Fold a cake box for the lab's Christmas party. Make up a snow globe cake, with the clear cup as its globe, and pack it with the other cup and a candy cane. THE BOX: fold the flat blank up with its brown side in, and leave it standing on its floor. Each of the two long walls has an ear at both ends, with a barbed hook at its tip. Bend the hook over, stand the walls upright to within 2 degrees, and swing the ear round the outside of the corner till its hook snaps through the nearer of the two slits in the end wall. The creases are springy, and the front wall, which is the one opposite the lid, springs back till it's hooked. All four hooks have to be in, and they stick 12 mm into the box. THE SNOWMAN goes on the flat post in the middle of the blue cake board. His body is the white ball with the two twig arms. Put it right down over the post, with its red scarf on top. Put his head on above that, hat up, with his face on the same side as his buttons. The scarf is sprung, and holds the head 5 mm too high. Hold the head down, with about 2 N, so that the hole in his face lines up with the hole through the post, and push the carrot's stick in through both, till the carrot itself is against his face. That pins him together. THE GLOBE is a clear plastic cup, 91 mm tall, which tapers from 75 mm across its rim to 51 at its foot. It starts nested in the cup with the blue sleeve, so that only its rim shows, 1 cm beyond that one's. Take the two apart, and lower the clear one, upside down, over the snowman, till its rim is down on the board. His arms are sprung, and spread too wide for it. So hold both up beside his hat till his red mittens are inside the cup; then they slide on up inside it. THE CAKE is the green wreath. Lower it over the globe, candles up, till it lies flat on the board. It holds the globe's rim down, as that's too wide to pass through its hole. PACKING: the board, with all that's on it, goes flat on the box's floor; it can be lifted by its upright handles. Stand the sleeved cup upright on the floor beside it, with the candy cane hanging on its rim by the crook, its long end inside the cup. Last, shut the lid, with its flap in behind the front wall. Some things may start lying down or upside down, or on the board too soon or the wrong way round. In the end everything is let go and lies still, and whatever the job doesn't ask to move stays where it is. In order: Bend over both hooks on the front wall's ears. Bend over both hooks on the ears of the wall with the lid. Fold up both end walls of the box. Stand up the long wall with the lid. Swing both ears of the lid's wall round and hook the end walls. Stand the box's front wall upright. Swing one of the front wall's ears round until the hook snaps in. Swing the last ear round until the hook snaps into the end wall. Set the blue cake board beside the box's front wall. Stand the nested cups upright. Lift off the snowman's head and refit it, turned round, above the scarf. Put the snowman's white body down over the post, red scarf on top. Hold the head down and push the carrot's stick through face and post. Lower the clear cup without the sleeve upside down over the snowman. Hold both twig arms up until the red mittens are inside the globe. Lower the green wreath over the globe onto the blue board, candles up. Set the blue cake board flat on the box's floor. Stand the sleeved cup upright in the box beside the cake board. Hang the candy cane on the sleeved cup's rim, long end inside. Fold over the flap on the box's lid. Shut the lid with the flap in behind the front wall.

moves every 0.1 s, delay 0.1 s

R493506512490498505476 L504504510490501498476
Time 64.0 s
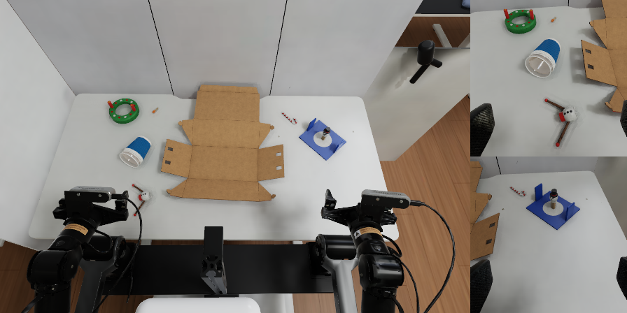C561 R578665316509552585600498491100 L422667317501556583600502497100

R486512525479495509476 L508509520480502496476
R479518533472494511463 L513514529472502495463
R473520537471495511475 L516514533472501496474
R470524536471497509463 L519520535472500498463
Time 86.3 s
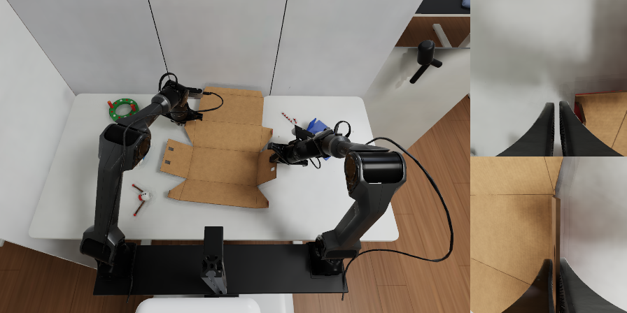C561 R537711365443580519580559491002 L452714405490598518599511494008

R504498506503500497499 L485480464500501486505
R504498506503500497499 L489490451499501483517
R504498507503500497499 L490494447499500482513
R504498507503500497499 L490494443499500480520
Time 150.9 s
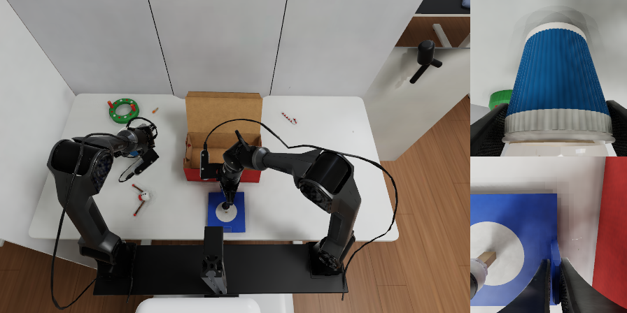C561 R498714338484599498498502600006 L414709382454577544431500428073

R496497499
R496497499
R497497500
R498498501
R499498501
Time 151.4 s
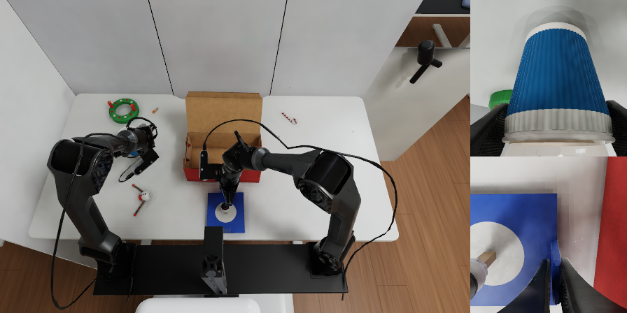C561 R497713338484599498498502600006 L414709382454577544431500428073

R499498501
R499498501
R499498501
R499498501
R499498501
R499498501
R499498501
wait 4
R501501499 L499507500500498500500
R502502499500501501500 L499515500500497499500
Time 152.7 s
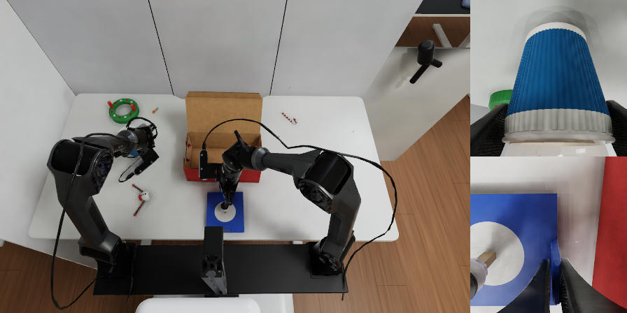C561 R497713338484599498498502600006 L414709382454577544431500428073

R502502499 L499514500
R502502499 L500510500
R502507498 L501506500
R502513497 L501504500
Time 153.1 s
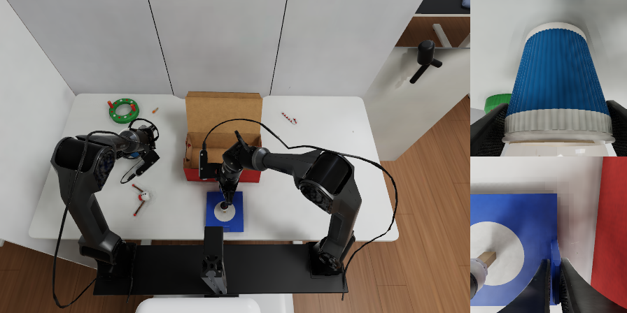C561 R497713338483599499499501600006 L414712382453577543433500426073

R502514498 L501504500
R501515498 L501504500
R502513498 L501504500
R502510498 L501504500
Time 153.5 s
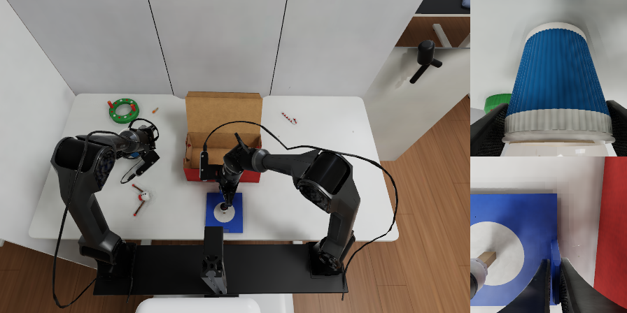C561 R497716338482598499500500600006 L414712382453577543433500426073

R502507497499499499519 L501504500500500499523
R502506497499499499519 L501504500500500499523
R503506498499499498512 L501503500500500500514
R503506498
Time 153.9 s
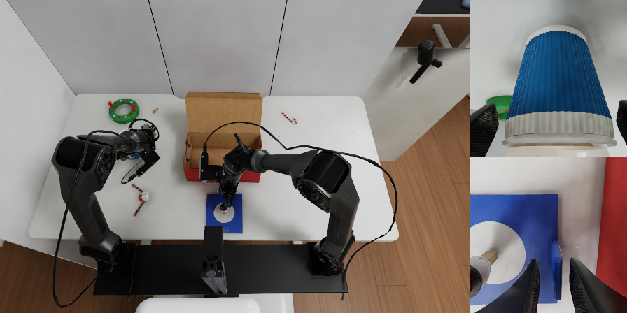C561 R496716338482598499500500600024 L414713382453577543433501426094

R503506498
R503506498
R503506498
R503506498
R503505498
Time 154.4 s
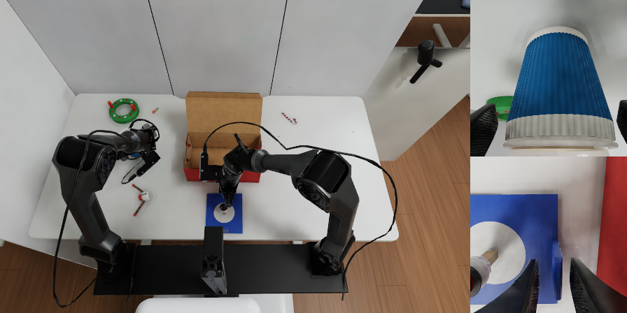C561 R496717338482598499500501600024 L414713382453577543433500426094

R503504499
R502502499
R502502499
R502502499
R502502499
R502502499
R502502498
R501501499
hold
R501501499
R501501499
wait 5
R505481499 L509485491
R508463499 L518471482
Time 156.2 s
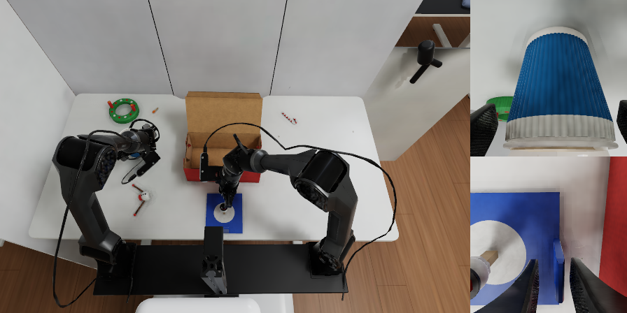C561 R497717338483598499500501600024 L415712382453577543432500426094

R514443491504495502500 L514455481502494496500
R517432484508491505500 L505447484504488492500
R516431473513475506517 L485459483508469482494
R515436461516461503517 L471472481512453475494
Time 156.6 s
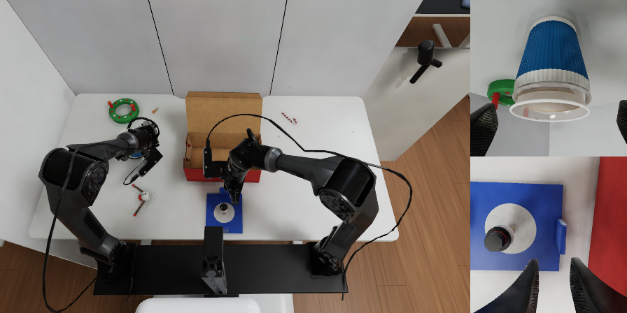C561 R501697334478598503490494599032 L417699376453578540442506419093

R503477461510450490515 L464488474513441470488
R493517467504446478507 L466497468513436469491
R485544481500460477500 L474504464511434470488
R482553493498474482500 L480506463510433470492
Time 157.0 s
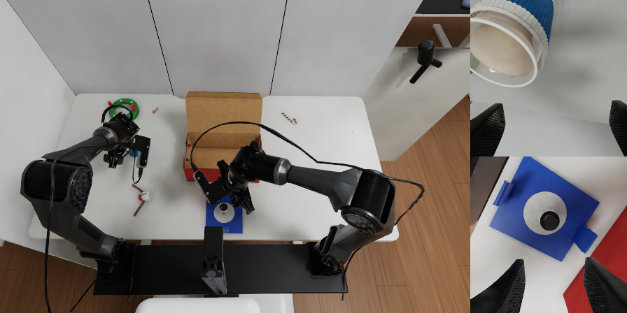C561 R501697322494600501437495577046 L405698365457589518511525404079

R487535500499488491500 L488509462508432472489
R491515502500495498500 L494511462506431472492
R492501503501498502500 L503513461503431473488
R492497503501499503500 L508513462501431473491
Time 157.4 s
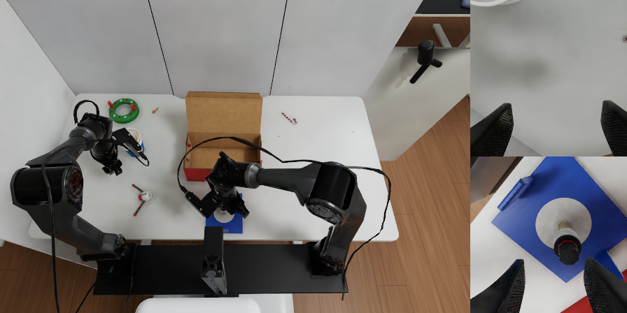C561 R500707321504600498430504571046 L401702351478598497580516442065

R492497503501500503500 L515512465498431474489
R493497503 L519511469496431475492
R494497502 L524510474493431475492
R494497502 L527510478490432474495
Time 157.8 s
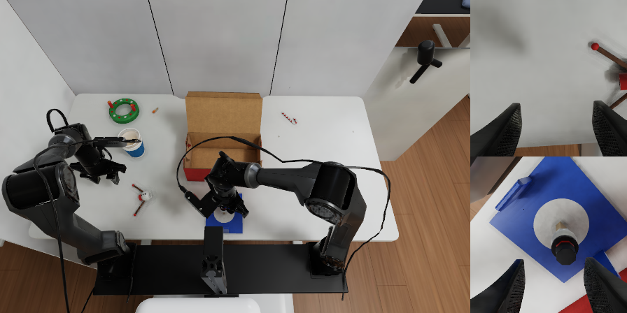C561 R500706322503600498430504571046 L406707339511598487598491515053

R494498502 L529508485487433473500
R494498502 L529507489485433472500
R494498502 L528505496482434472500
R494498502 L526503501480435471500
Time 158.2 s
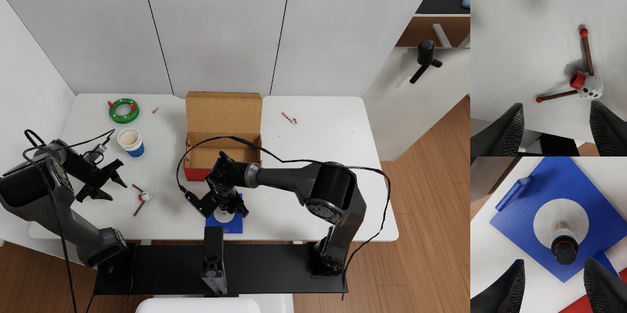C561 R500706322503600498430504571046 L415710333547588493556476579051

R494498502 L523503506477438469500
R495498502 L521504508475440467500
R496498501 L520513510480456474500
R498499501 L520522510486471482500
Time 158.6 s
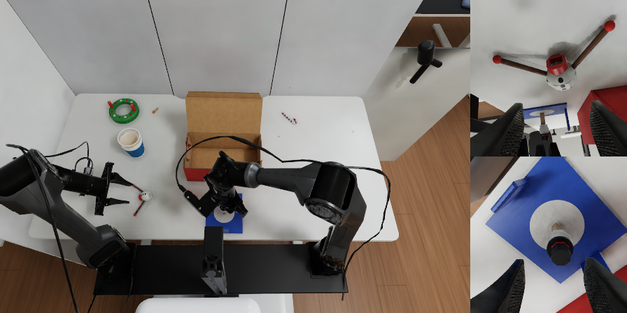C561 R499706322502600499430502571046 L423712333573567511490495599051

L512517509494485492500
L504511507499492498500
L500504505501497501500
L499502504
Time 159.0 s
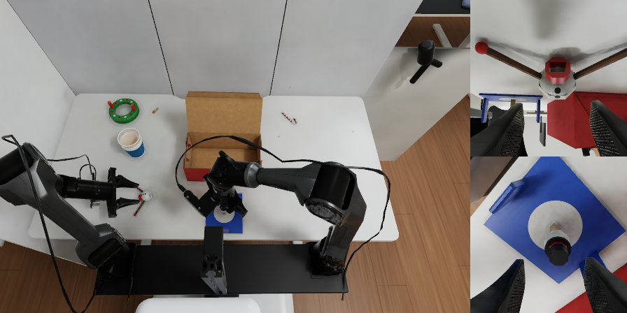C561 R498706322501600499430502571046 L426716335576563516478502598051

L498502503
L498502503
L499502503
L499502503
L499501503
L498501503
L498501503
L498501503
L499501503
R498515500 L511511504501498502500
R496531501 L523521506501498504500
R497536500499500501500 L525524506501498504500
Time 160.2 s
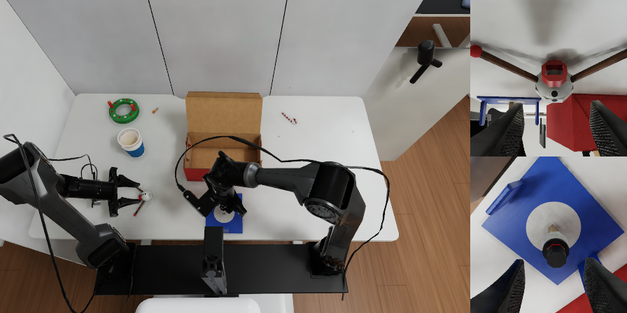C561 R497709323500600499430501571046 L429718335575564516478502598051

R500533499 L521522506501498504500
R502520498 L510513506501498503500
R503510498 L503507504
R504504498499500499495 L500503503501499501495
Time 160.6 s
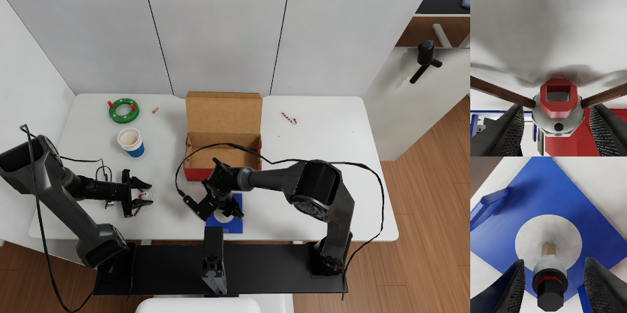C561 R496717323499600499429500570046 L435723337573566517477501597051

R505503498499500499495 L499502501501500501495
R505503498499501499490 L499502501501500501490
R505503498499501499490 L499502501500500501490
R505503498499501499490 L499502501500500501490
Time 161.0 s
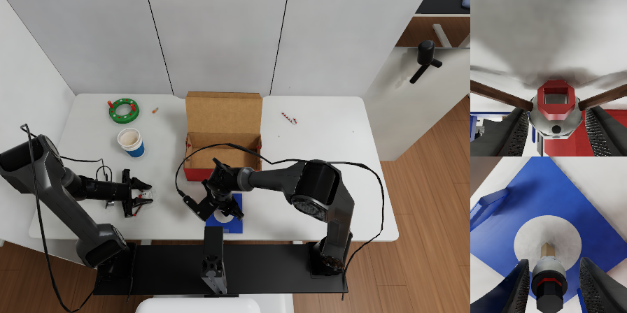C561 R496717323499600499429500570034 L435723337573566517477500597040

R504503498499501499490 L499501501500500501490
R504502498499501499490 L499501501500499501490
R504502499499501499490 L499501501500499501490
R504502499499501499490 L499501501501500501495
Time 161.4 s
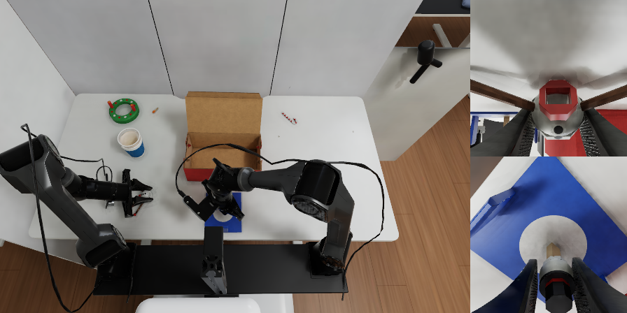C561 R496717323499600499429500570025 L435723337573566517477501597034

R504502499499501499495 L499502501501500501495
R504502498499501499495 L499501501500499501495
R504502499499501499495 L499501501500499501505
R504502499499501499505 L499501501
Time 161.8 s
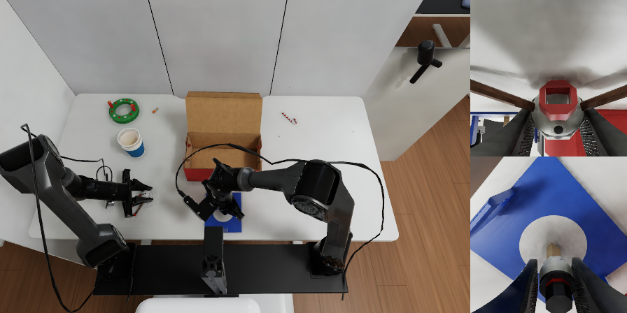C561 R496717323499600499429500570025 L435723337573566517477501597034

R504502499 L499501501
R504502499 L499502501
R504502499 L499501501
R504502499 L499501501
R503502499 L499501501
R503502499 L499501501
R503502499 L499501501
R503502499
R503502499 L499501501
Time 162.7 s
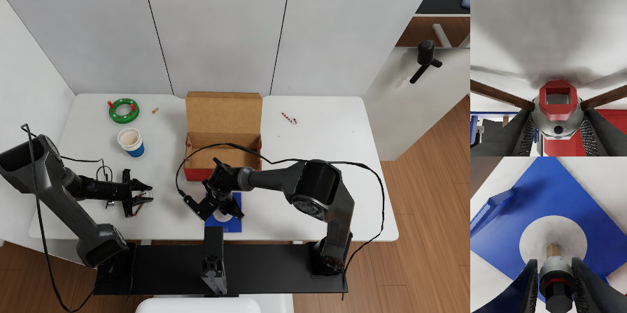C561 R496717323499600499429500571025 L435723337573566517477501597034

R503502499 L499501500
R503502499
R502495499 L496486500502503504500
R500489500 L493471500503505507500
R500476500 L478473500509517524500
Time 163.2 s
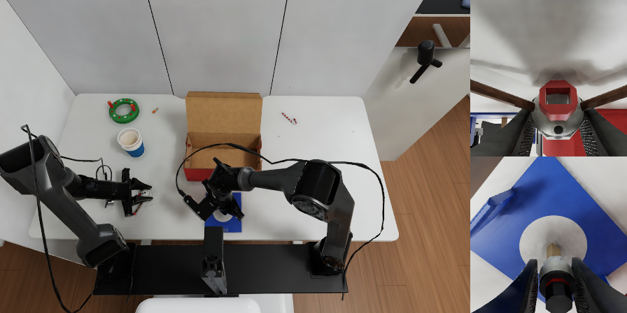C561 R496717323499600498429501571025 L433721338570569518477497597034

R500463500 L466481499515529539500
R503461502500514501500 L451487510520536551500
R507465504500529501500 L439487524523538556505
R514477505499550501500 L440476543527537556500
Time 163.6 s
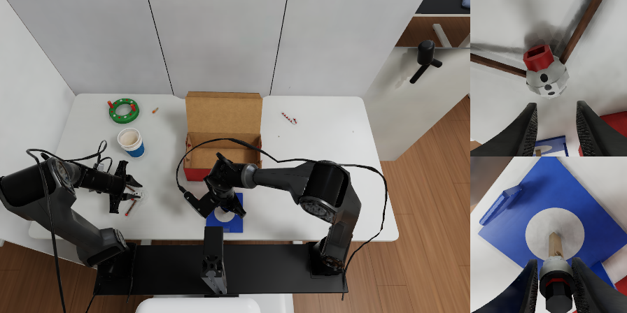C561 R499709323501600498438503578025 L422716338536592513520479596028

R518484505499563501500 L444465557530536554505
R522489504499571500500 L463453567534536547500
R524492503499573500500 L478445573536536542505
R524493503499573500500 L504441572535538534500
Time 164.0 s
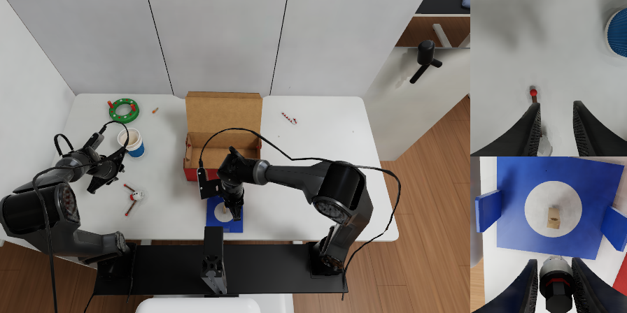C561 R506706324501600497506503600025 L409706355495593537569476569023

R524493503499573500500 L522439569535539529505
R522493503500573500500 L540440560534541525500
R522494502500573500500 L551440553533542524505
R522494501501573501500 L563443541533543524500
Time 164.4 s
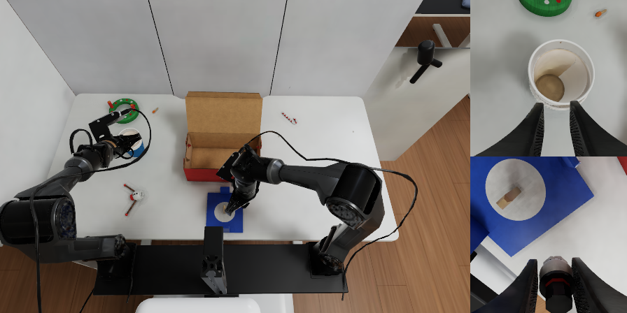C561 R515706325502600495577502564025 L418691374496573569596483523018

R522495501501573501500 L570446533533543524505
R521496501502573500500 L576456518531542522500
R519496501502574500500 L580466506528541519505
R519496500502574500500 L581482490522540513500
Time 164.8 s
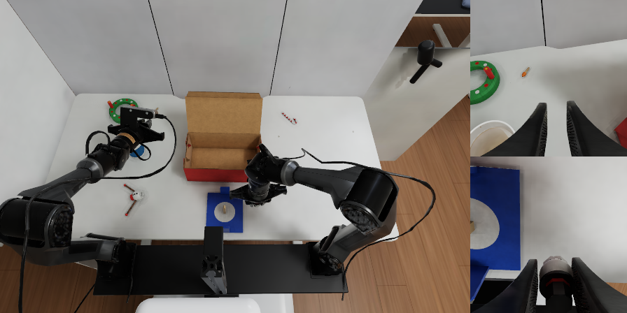C561 R524706324502600495599497487025 L442678382520549585596507474013

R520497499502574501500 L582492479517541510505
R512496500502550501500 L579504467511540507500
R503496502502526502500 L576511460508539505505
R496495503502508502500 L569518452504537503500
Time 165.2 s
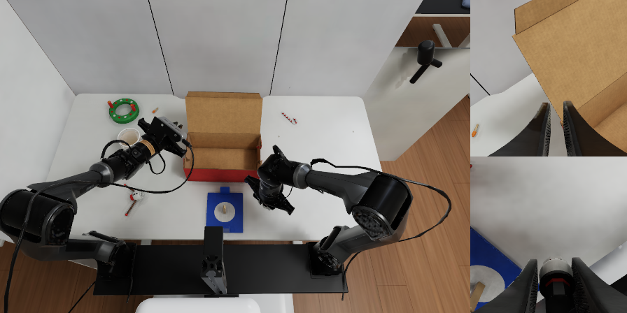C561 R531706323502600495573495432025 L468679373552541575574523436008

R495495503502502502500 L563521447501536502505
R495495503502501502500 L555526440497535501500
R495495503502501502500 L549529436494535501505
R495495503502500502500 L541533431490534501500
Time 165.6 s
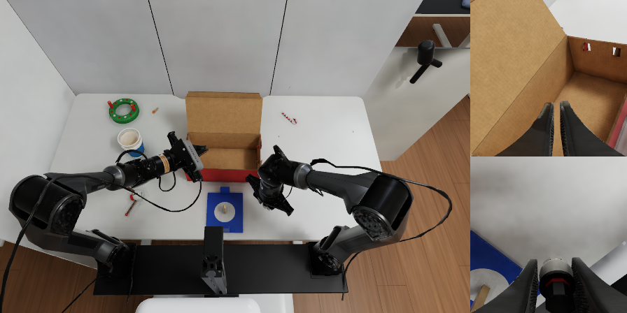C561 R530706323502600496572496431025 L487688355576544548543522412003

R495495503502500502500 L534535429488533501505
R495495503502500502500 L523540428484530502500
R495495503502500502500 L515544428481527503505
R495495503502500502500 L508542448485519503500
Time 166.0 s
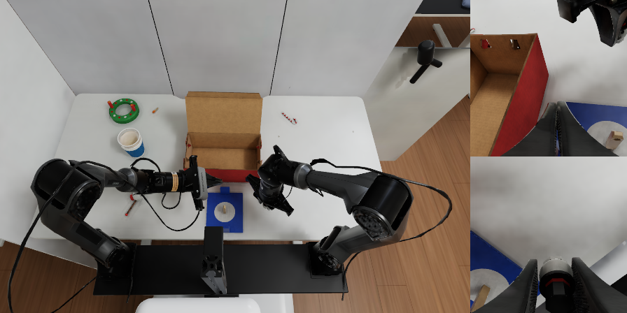C561 R530706323502600496572496431025 L495701332585551512510506401000

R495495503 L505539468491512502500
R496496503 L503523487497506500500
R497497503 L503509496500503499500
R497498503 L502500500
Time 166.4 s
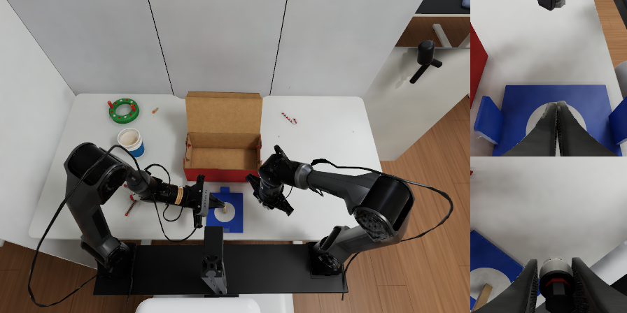C561 R530706323501600496572497430025 L496711324584554499500498400000

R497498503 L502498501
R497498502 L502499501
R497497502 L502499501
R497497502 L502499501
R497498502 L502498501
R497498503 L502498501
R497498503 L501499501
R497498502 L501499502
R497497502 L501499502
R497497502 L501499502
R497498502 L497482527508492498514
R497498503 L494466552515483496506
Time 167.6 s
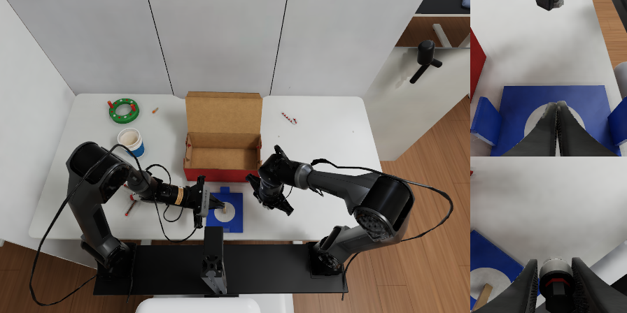C561 R530706323501600496572497430025 L496710324585553499501498400004

R497498503 L485457573519475497500
R497497502 L477456583519471499500
R497497502 L466459583516468501506
R497498502 L459461581513467501506
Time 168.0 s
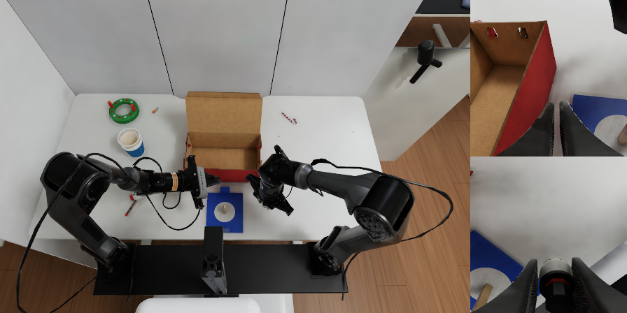C561 R530706323501600496572497430025 L490698347581549534529517406005

R497498503 L449464576509465501508
R497498503 L442466572507464501506
R497498502 L433470564504463501508
R497498502 L427472559501463501506
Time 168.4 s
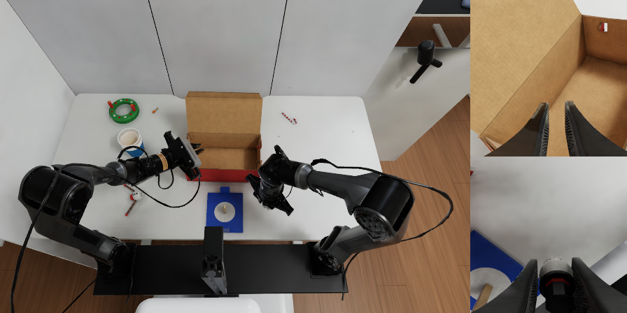C561 R530706323501600496572497430025 L473689369560546565562524425014

R497498502 L421477550498462499508
R498498502 L417480544496461498506
R497498502 L412487531491460495508
R498498502 L409492522488459493506
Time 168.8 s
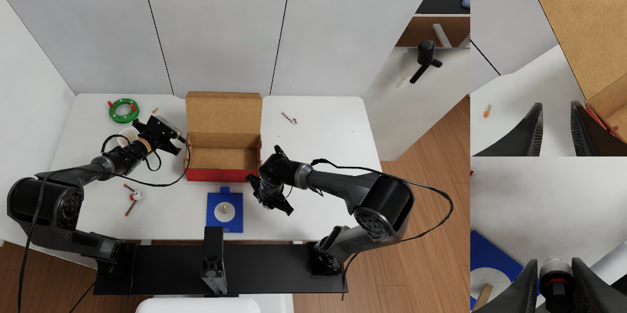C561 R530706323501600496572497430025 L447684383528550582588521457023

R498498502 L409502507484458489510
R498498502 L410509497482457485508
R498498502 L413516484480456483510
R498498502 L417520475480455482507
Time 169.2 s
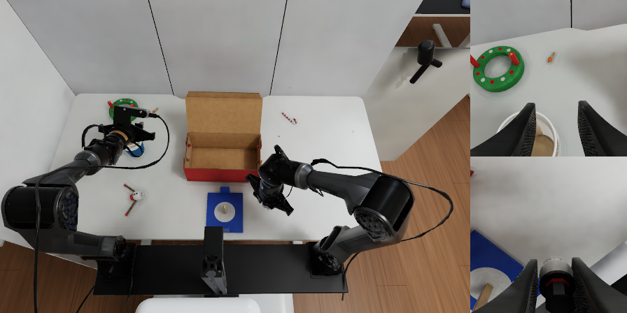C561 R530706324501600497572497430025 L418689383497565576600505500035

R498498501 L425525462479454481510
L431530453478453480507
L447537441474454477509
L461542433472455473507
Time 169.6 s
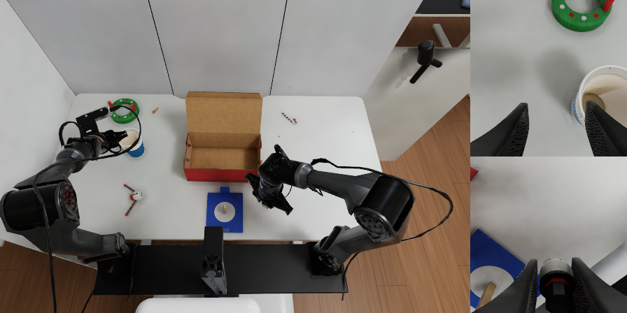C561 R529705324500600497572498430025 L395698368479584550586491550046

L487544428471455464500
L507542427471454457500
L530533436474456450500
L545524446477458446500
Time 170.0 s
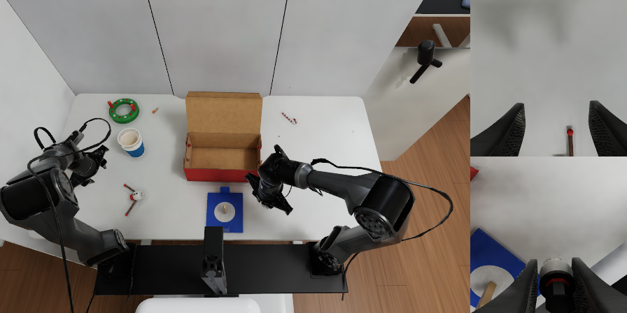C561 R529705324500600497572498430025 L395712344504599514542486590049

L554510464482461443500
L558501477485462440500
L556500490489469448500
L551503498492476458500
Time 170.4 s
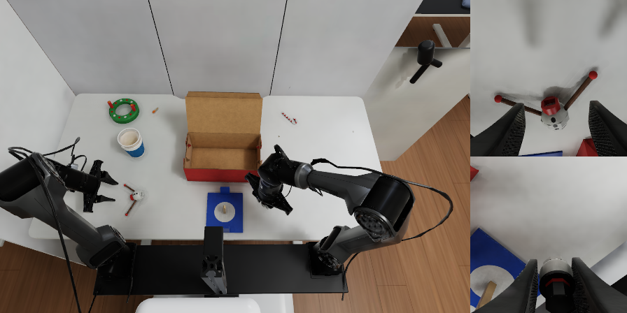C561 R529705324500600497572498430025 L411716335557582511490494599049

L533502501496487475500
L517499501498494487500
L506496500500498494500
L504496499500500496500
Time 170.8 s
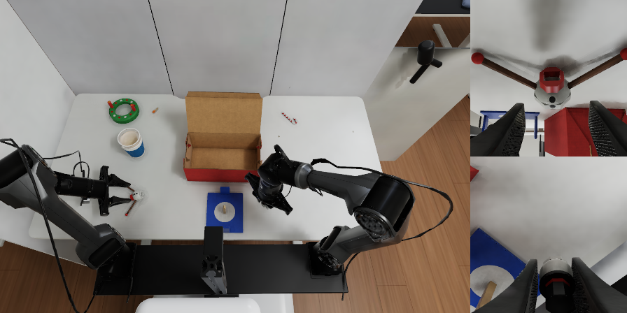C561 R529705324500600497572498430025 L418717336569571515478501598049

L504496499500500496500
L504496499500500496500
L504495499500500496500
L504495499501500497500
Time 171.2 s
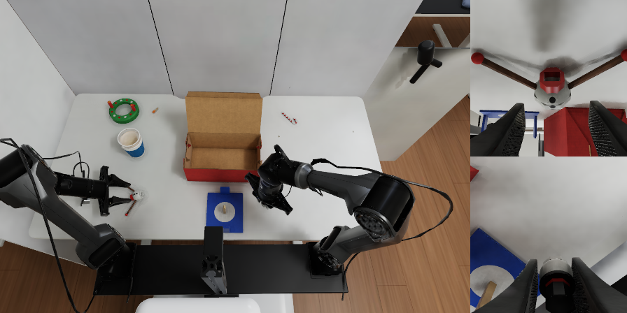C561 R529705324500600497572498430025 L418717336569570515478501598049

L503495499501500497500
L503496499500500497500
L503496499500500497500
L504495499500501497500
L504495499500501497500
L515506501501499497500
L527515503501498496500
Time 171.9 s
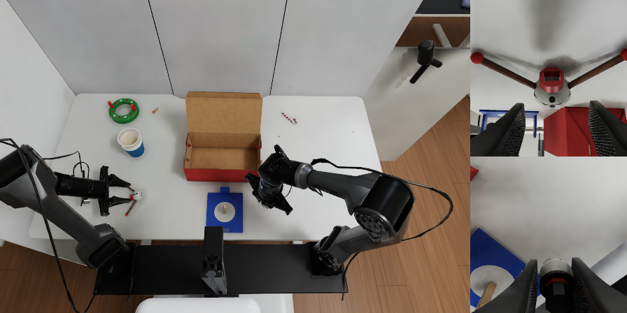C561 R529705324500600497572498430025 L419718336570570516477500597049

L529519504501498497500
L525517503
L514509503501499499495
L507503502501500499495
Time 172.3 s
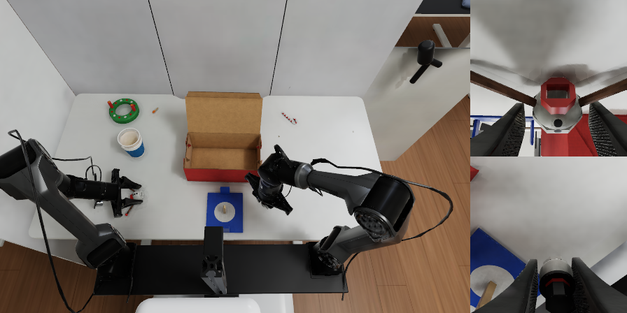C561 R529705324500600497572498430025 L427724337570569518475500597048

L503499501501500499494
L503498499
L503498499
L503498499
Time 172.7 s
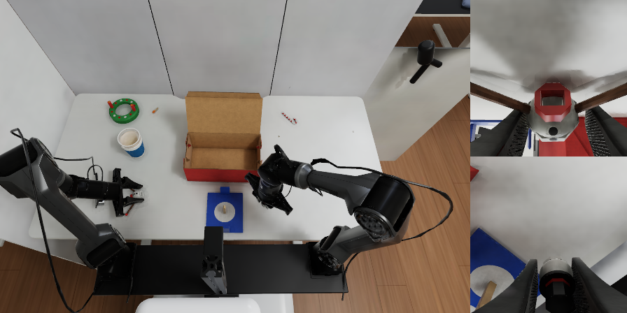C561 R529705324500600497572498430025 L426724338570570518475500597044

L503498499
L503498499
L503498499
L503498499
L503498500
L502498500
L502498500
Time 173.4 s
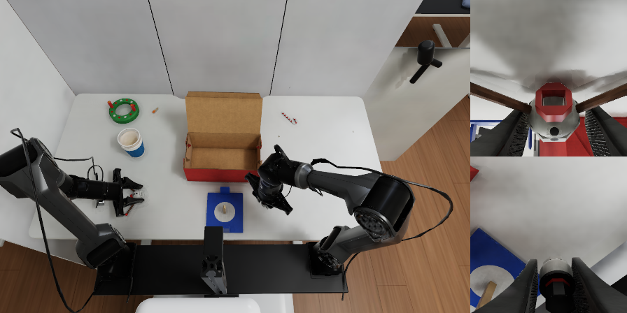C561 R529705324500600497572498430025 L427724338570569518475499597044

L502498500
L502498500
L502498500
L502499500
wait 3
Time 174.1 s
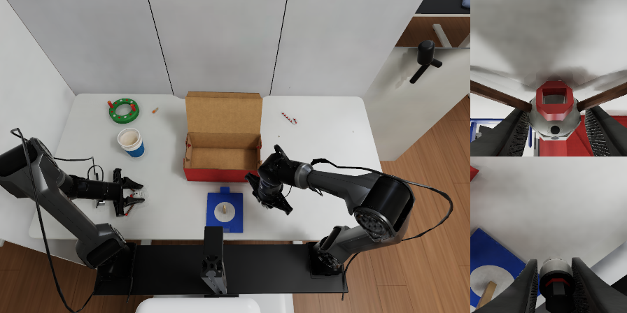C561 R529705324500600497572498430025 L427724337571568518475500597044

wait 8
L500499499
L501498499
L501498499
L501498499
L501498499500500500495
L500499500500500500495
L500499500500500500494
L500499500500500500494
L500499500500500500494
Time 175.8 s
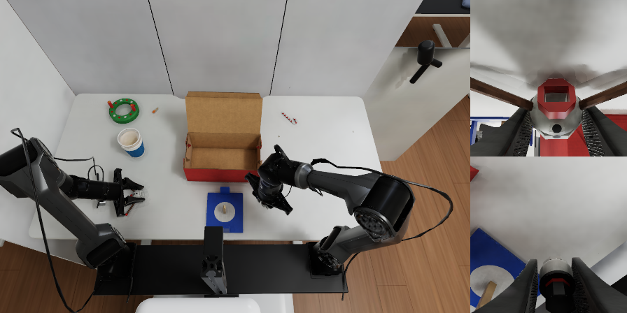C561 R529705324500600497572498430025 L428723337571568518475500597036

L500499500500500500494
L500499500500500500494
L500499500500500500495
L500499500500500500495
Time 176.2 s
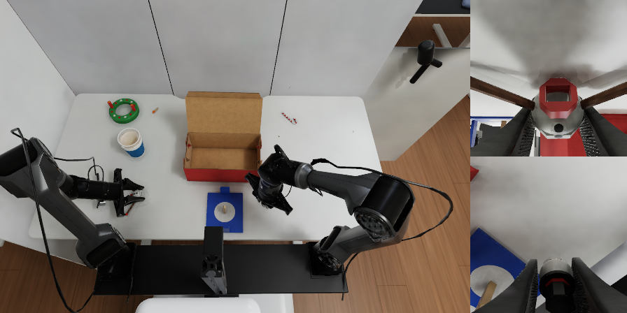C561 R529705324500600497572498430025 L428723337571568518475500597034

L499499500500500500507
hold
hold
hold
